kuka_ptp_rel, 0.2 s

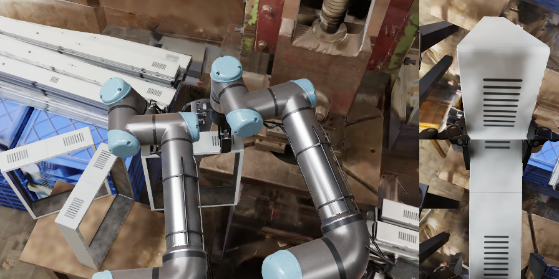R joints 120 -80 68 -78 -90 104, 408 198 516, 0 1 -100, 96 29 0, 87. L joints 107 -103 98 -84 -117 91, 370 326 494, 13 -44 -89, 96 29 0, 72. Camera -392 69 1784, 53 11 -84, 21 -98 0

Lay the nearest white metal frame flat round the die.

R: PTP_REL {A1 0.00, A2 -0.15, A3 1.03, A4 -0.87, A5 0.00, A6 0.00}
L: GRIP(54.8)
